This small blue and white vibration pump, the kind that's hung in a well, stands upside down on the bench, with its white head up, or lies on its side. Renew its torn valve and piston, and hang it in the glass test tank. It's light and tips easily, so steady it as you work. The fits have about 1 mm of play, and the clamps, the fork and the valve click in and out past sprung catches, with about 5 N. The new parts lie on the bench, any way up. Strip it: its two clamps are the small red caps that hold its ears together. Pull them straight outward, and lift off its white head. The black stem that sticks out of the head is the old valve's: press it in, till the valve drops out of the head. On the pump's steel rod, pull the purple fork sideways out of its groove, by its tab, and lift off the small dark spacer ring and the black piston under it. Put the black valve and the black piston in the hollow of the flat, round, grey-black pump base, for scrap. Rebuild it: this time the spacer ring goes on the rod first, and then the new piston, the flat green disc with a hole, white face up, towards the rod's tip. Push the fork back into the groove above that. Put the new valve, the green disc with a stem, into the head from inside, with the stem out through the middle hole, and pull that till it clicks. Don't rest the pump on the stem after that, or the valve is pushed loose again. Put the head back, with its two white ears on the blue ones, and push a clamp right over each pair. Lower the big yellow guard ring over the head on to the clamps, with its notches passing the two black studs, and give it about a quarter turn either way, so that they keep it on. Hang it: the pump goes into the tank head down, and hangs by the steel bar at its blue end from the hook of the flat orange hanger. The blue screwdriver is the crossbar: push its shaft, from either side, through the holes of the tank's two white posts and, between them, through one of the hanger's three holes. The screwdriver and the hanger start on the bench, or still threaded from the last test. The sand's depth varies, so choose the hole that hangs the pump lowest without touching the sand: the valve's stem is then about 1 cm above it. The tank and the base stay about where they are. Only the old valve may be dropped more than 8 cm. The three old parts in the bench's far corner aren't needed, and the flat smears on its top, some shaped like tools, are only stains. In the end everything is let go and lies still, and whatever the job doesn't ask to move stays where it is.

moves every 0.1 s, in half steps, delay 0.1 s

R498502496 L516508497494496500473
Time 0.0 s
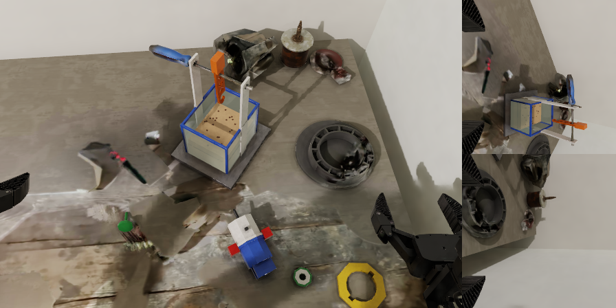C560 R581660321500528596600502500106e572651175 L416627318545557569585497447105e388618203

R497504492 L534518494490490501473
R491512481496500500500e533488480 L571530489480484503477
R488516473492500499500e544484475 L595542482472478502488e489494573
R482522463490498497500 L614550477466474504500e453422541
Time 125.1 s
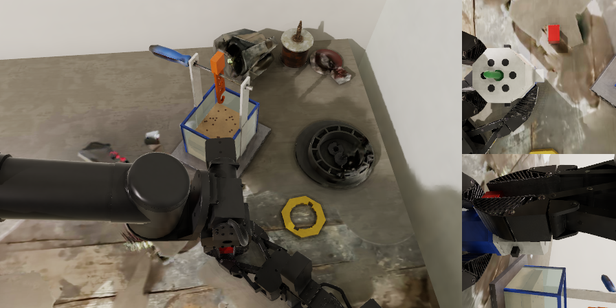C560 R493688309426518565566500575053e586652199 L496680297500600499600500508026e415592281

hold
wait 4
L498500502502500500518
L498500502502500500518
L500500500500500500515
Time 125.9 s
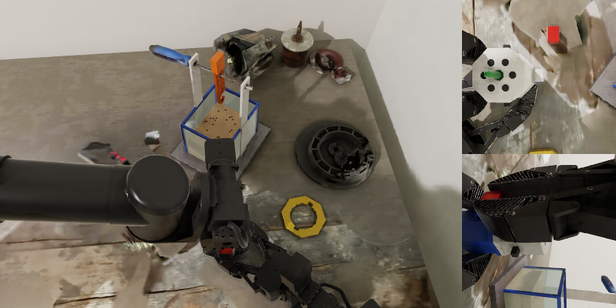C560 R493688309426518564565500576053e586652199 L496679297500600501600500509031e415592281

R502498504 L502500496498500500506
R502498504 L502500494
R502498504 L502502494
R502498504 L502502494
R502498504 L502500494
R502498504 L503480486
R502498502 L503460480
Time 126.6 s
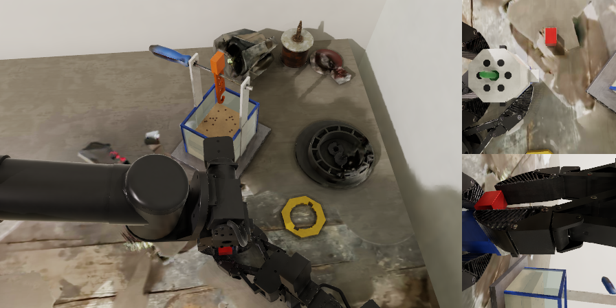C560 R493688309426518564565500576053e586652198 L495679297499600501600501509042e414591280

R502500502 L488438467500504496500
L471428452500506494500
L430456463501508492500
L397488481501510488500e398472409
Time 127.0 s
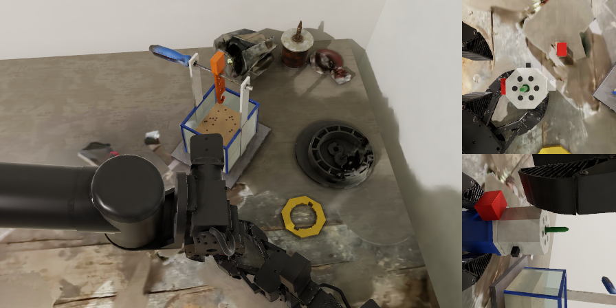C560 R493688309426518564565500576053e586652199 L490667291502600501600498506042e407587275

L390520523496502494500e423480423
L402536556
R502502502 L434550586498494502500
L462560596496492504500
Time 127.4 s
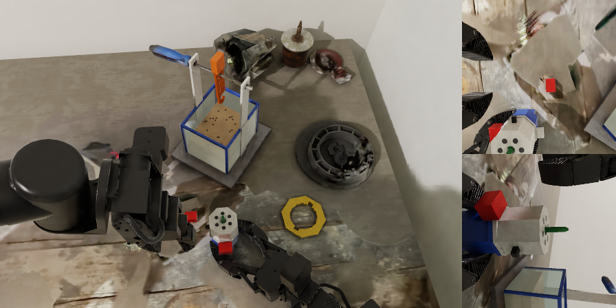C560 R493688309426518564565500576053e586652199 L470671299506600501600494504042e395584265

L510566591498496506500
Re510498507 L544568585499496508500
Re509498509 L553566552498500506500
L538566525498500506500
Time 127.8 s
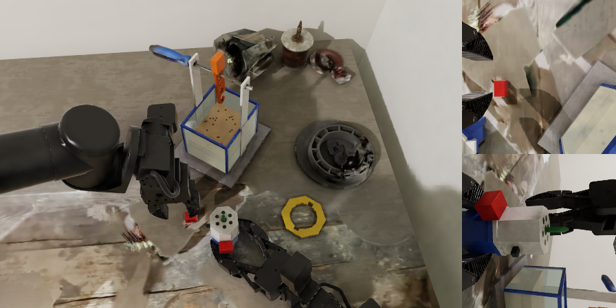C560 R493688309426518565566500575053e586652199 L473683318502600502600498508042e406587275

R498502496 L518560505
R498502496 L508554495
R498502496 L501532492
L503512490
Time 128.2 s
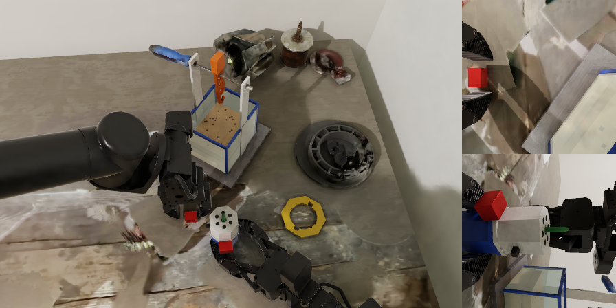C560 R493688309426518565566500575053e587652200 L476694321500600501600500508042e413592280

L506504494
L506502494
L505502492
L505502492
L505502492
L504502494
L504504494
L502502494
L504502494
L504502494
L504502494
L504502494
L504502494
L502502494
hold
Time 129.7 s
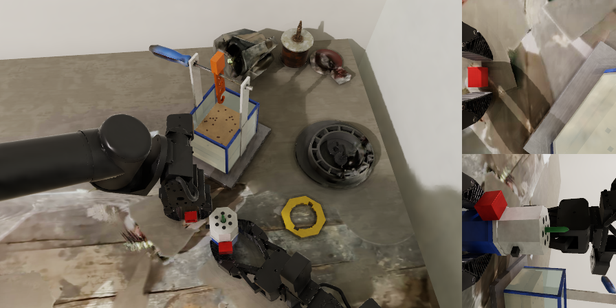C560 R493688309426518565566500576053e587652200 L476695320500600501600500508042e414592280

hold
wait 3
L502500500
L502500500500498500460
L502500500500498500460
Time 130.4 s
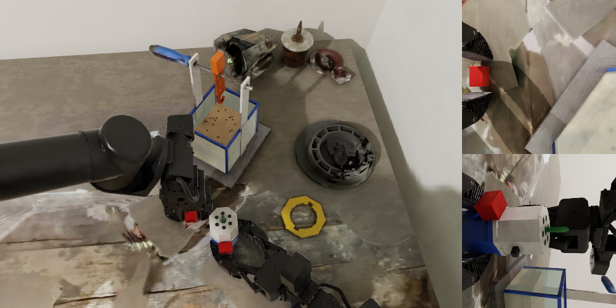C560 R493688309426518565566500576053e587652200 L477695320500600501600500508036e414592280

L500500500500500500470
L500500500500500500476
L500500502500500500476
L500500502500500500476
L500480500
L500462500
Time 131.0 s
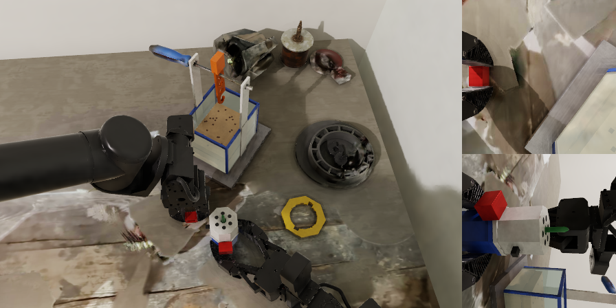C560 R493688309426518565566500576053e587652200 L477694319500600500600500508026e414592280

L511452545504496500490
L523452584508492501490
L547434571514484501490
L564418538514480501490
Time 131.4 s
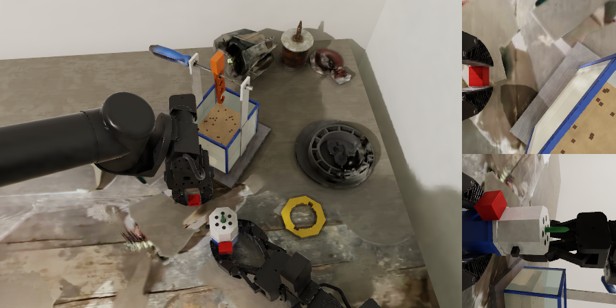C560 R493688309426518565566500576053e587652200 L480686328499600503599501514026e417589282

L569418491514484501490
L559424462514486501490e494490498
L537476456506494498490e494506496
L518524475
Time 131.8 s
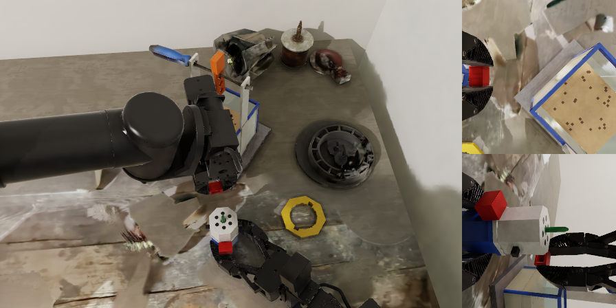C560 R493688309426518565566500576053e587652200 L491672326497599511597500525026e419586283

L499544484
L499540488
L500520494
L500506498
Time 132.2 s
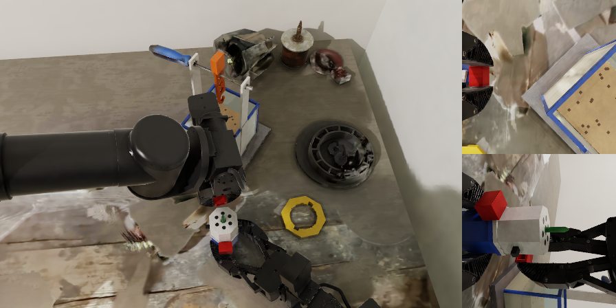C560 R493688309426518565566500576053e587652200 L492678322497599511597500526026e419589283

hold
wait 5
L502500496
L503500492502502500490
L503500490
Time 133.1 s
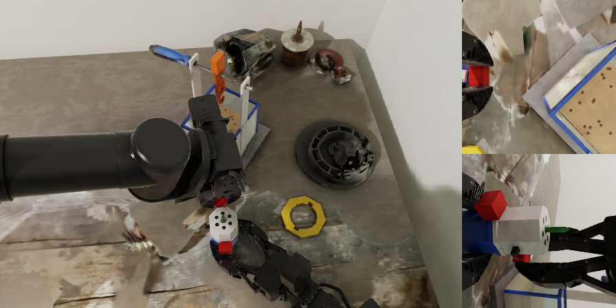C560 R493688309426518565566500576053e587652200 L493679322497599512597500526026e419590283

L499500492500502500490
L498502494
L502504494
L502504496
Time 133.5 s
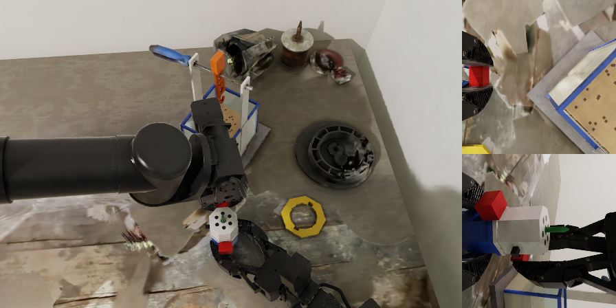C560 R493688309426518565566500576053e587652200 L493679320498599513597499524026e419590283

L502504496498504502490
L504504496496506500490
L505504492488516497490
L505502486482526497490
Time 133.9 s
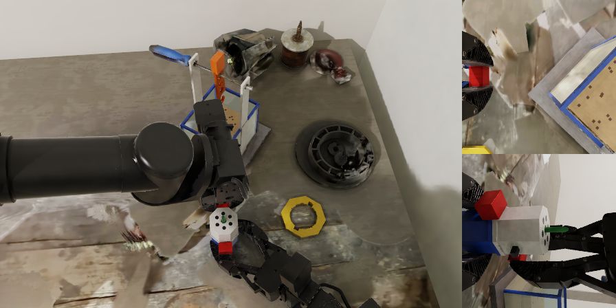C560 R493688309426518565566500576053e587652200 L494680320498599511598500520026e419590283

L503500486484520497490
L503500488490512497490
L503500492494508498490
L503498490
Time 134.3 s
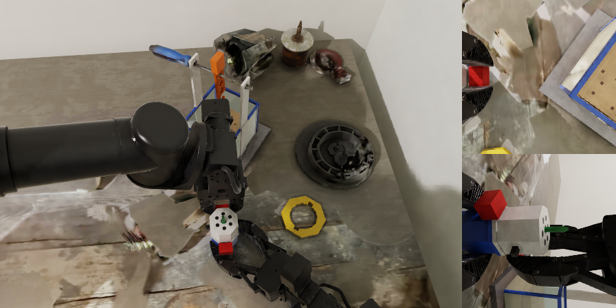C560 R493688309426518565566500576053e587652200 L494680317500600502600500507026e420589284

L501498492
L501498488
L503500486
L503500492
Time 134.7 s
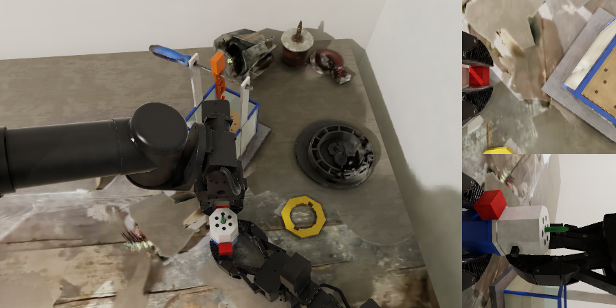C560 R493688309426518564565500576053e587652200 L494680317500600502600499507026e420589284

L502500496
L502500500
L502500502
hold
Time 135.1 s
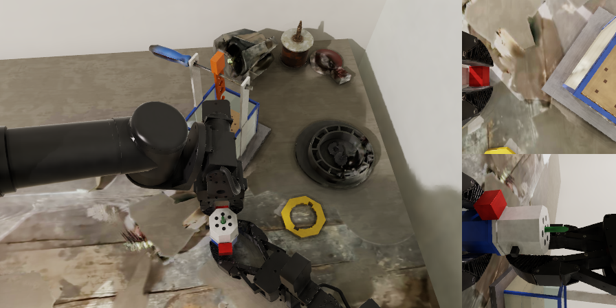C560 R493688309426518564565500576053e587652200 L494680317500600501600499507026e420589284

Le500510498
Le500510498
hold
hold
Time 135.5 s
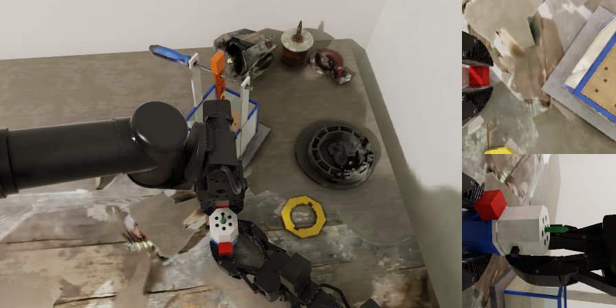C560 R493688309426518564565500576053e587652200 L494680317500600501600500506026e420590284

hold
L500498500500500500518
L502498500500500500518
L500500500500500500515
L500500500500498500506
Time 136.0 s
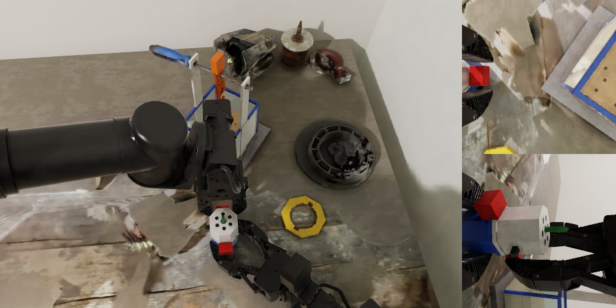C560 R493688309426518564565500576053e587652200 L494680317501600501600499506038e420590284

hold
hold
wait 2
L498482504
L497464510
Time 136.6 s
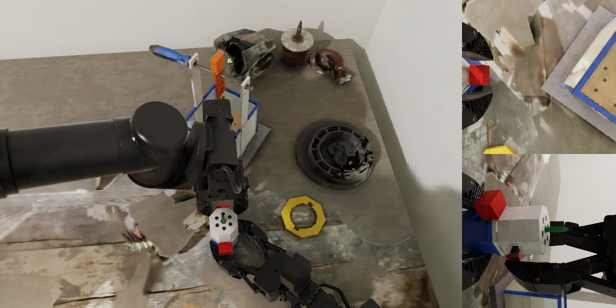C560 R493688309426518564565500576053e587652200 L494679317501600501600499507041e420589284

L510432525502500500540
L520412531504498500540
L567430522508494501540
L604460507510492501535
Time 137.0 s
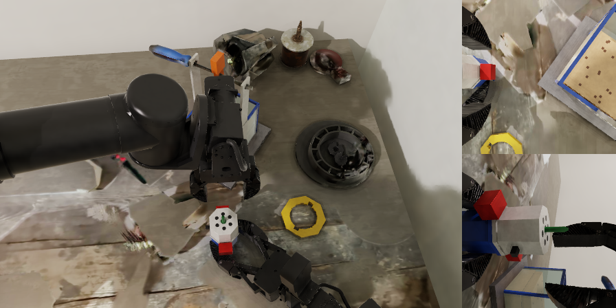C560 R493688309426518564566500576053e587652200 L498666321500600502600500509075e423585285

L623496492508494501524
L619518496508494501514
L605550495508494503505
L594570496506494502500
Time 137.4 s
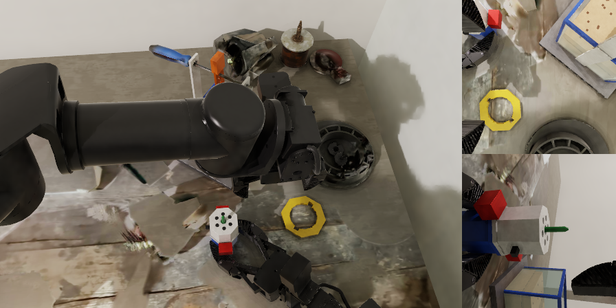C560 R493688309426518564566500576053e587652200 L522666321499600508599499515105e441587290

L573590495504494502500
L556600498506494502500
L532584496504496502500e547558485
L518558495e529548486
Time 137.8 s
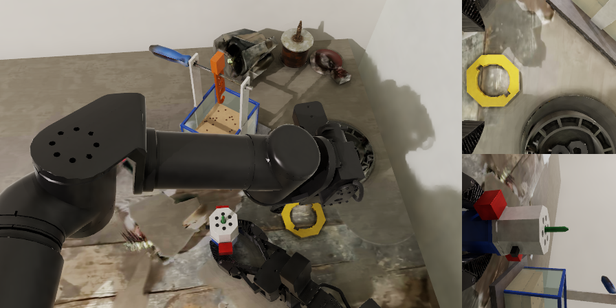C560 R493688309426518564566500576053e587652200 L536683320498599512598499519105e458595290

L508528499
L504508500
hold
hold
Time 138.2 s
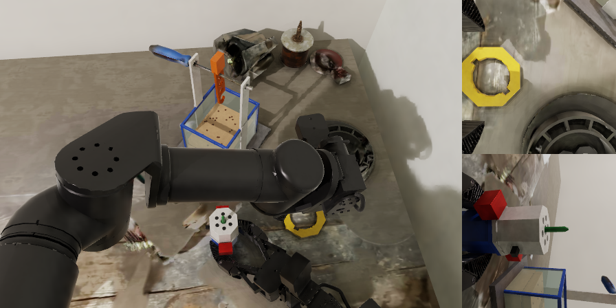C560 R493688309426518564566500576053e587652200 L538689320498599512598500519105e461601288

hold
L502510502502498500500
L502520500
L500536498
L498546502
L496540500
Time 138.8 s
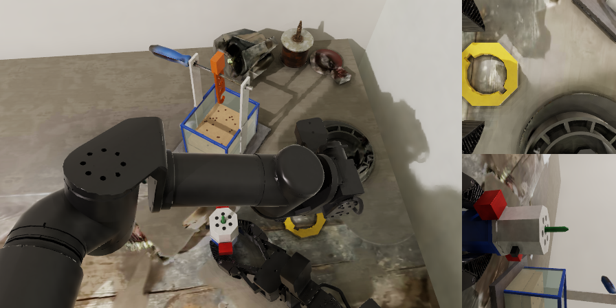C560 R493688309426518564566500576053e587652200 L538693320498599513598499520105e462603287

L496532500
L498516500e505518492
L498506500e500514494
hold
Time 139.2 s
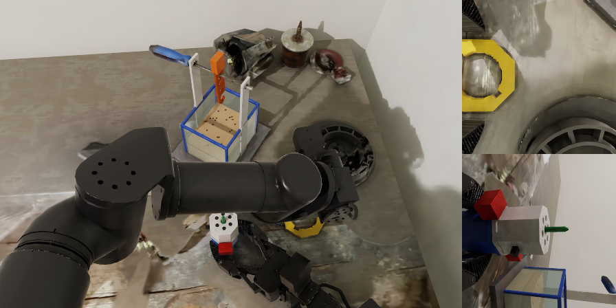C560 R493688309426518564566500576053e587652200 L538698320498599513598500520105e463606286

hold
hold
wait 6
L498500500
L498500500500500500460
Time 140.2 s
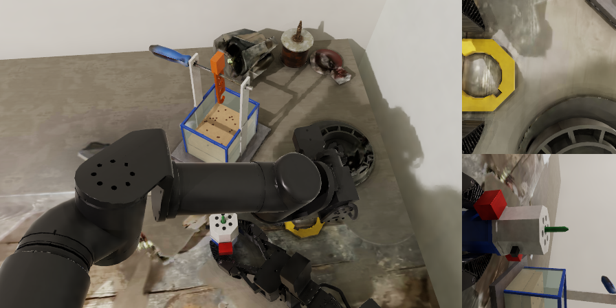C560 R493688309426518564566500576053e587652200 L538699320498599513598500520105e463606286

L500500498498500500460
L502500498498500500460
L502500498500500500460
L504500496500500500460
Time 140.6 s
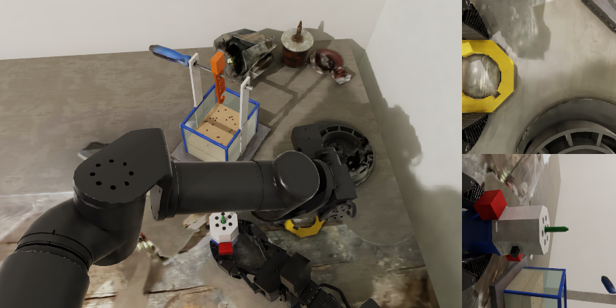C560 R493688309426518564566500576053e587652200 L537699321497599512598500521090e463606286

L504500496500500500460
L504480496
L502460498
L492422497498512498490
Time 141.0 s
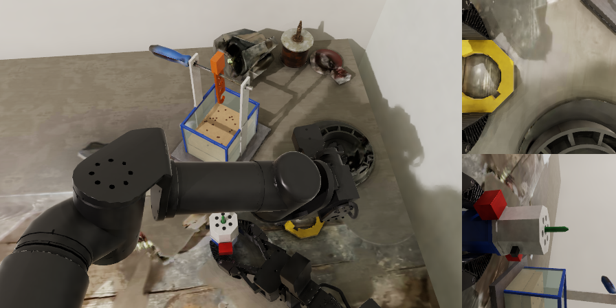C560 R493688309426518564566500576053e587652200 L537696320497599512598501521090e462605287

L478398495498522500490
L458388493498538502490
L443392486496552504490
L427398487495554508490
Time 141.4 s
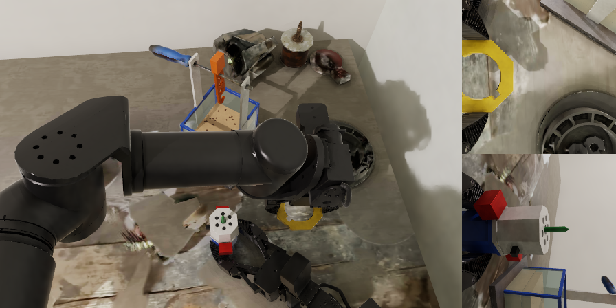C560 R493688309426518564566500576053e587652200 L530677317498600509600503498090e452595290

L425402483497554510490
L415416478500554506490e436416496
L407428476500552502490e423414487
L394464471502548494490
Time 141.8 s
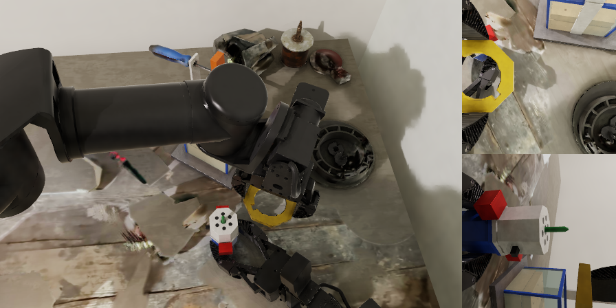C560 R493688309426518564566500576053e587652200 L513659313496600508591507459090e438581290

L396494463503544482490
L430528471501528486490
L471546482501512492490
L495550486498504496490e490516495
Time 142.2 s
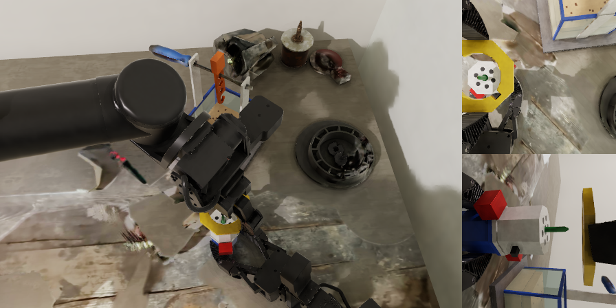C560 R493688309426518564566500576053e587652200 L496660308507599511578501437090e419579284

L499544492e502510500
L498524498
L502508494
L502502498
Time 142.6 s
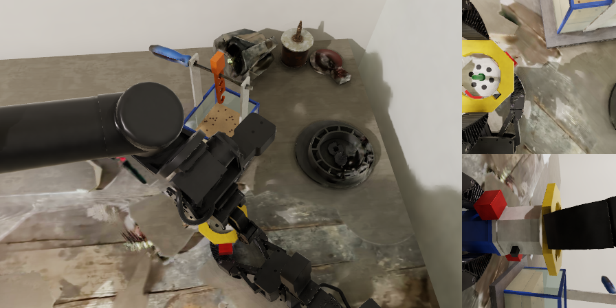C560 R493688309426518564566500576053e587652200 L495667307508599510577500437090e418581283

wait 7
L502504500
L500508500
L500510500502500500490
L500510502
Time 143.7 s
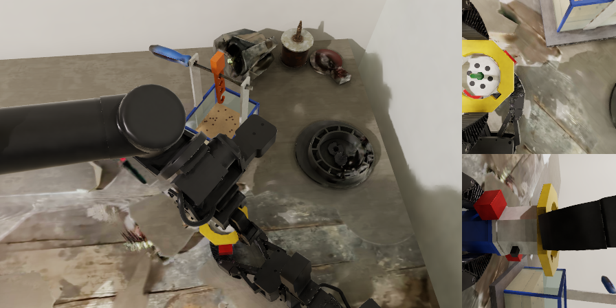C560 R493688309426518564566500576053e587652200 L496668307508599510577500436090e418582283

L498510498
L498512500
L500508500
L500506500
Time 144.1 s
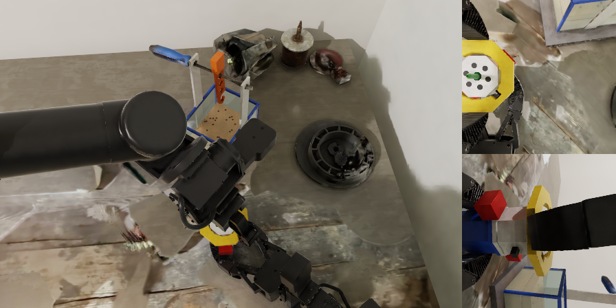C560 R493688309426518564566500576053e587652200 L496670307508599511577500436090e418583283

L500508500
L500512498
L500508498
L500508498
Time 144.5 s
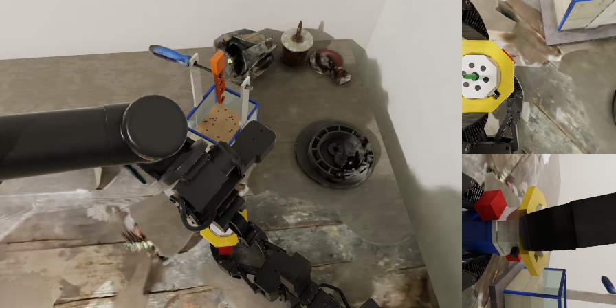C560 R493688309426518564566500576053e587652200 L496672307508599511577500437090e418584283

L500508500
L500510500
L500508500
L500508500
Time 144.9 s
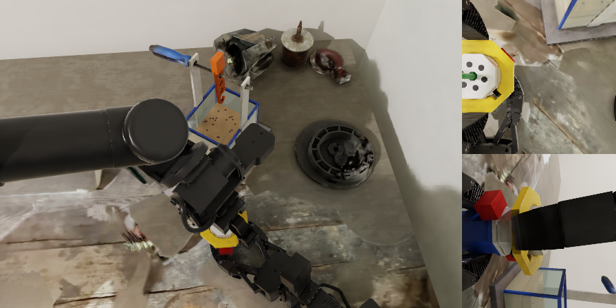C560 R493688309426518564566500576053e587652200 L496674307508599511577500436090e419585283

L500508500
L500510500
L500508500
L500508498
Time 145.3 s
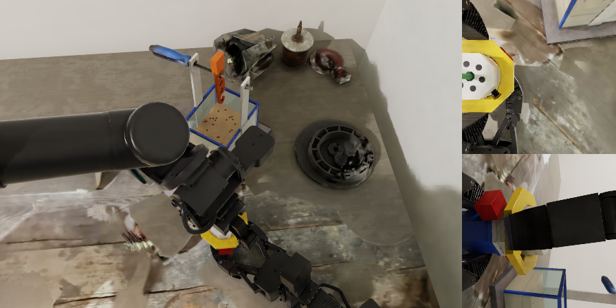C560 R493688309426518564566500576053e587652200 L496675307508599511577500436090e419585283

L500510500
L500510498
L500506500
L500508500
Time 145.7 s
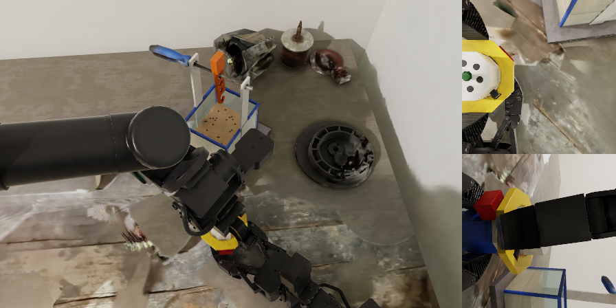C560 R493688309426518564566500576053e587652200 L496677307508599511577500437090e419586283

L500510500
L500510498
L500506500
hold
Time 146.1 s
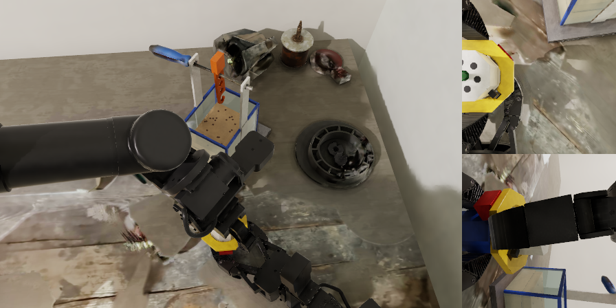C560 R493688309426518564566500576053e587652200 L496679307508599511577500436090e419587283

L500500500
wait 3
L500500500500492500490
L498500500498484500490
L498500498496476500490
L498500498496474502490
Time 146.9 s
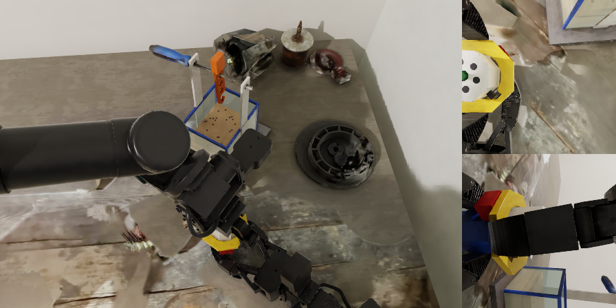C560 R493688309426518565566500575053e587652200 L496679307508599511582500443090e419588283

L496500498498468502490
L496500498498464500490
L498500496498458500490
L498498496500450500490
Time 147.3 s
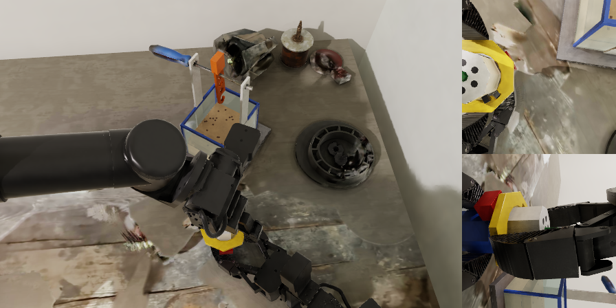C560 R493688309426518565566500575053e587652200 L495679308504599511594500466090e417589282

L498500496500448498490
L498500496498450498490e492500495
L498498496498450500490e500496500
L496500496500450502490
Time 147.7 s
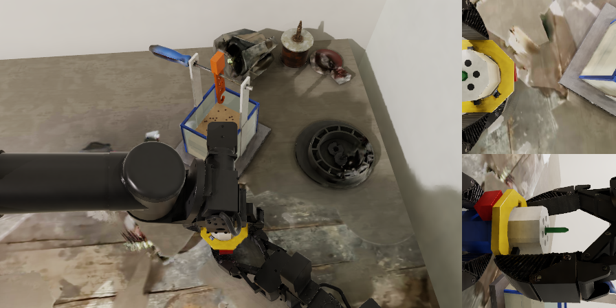C560 R493688309426518565566500575053e587652200 L495679308500599511600499504090e415592281

L498500496500450500490
L500498496500450498490
L500500496500450500490e517502509
L500500496500448500490e525500514
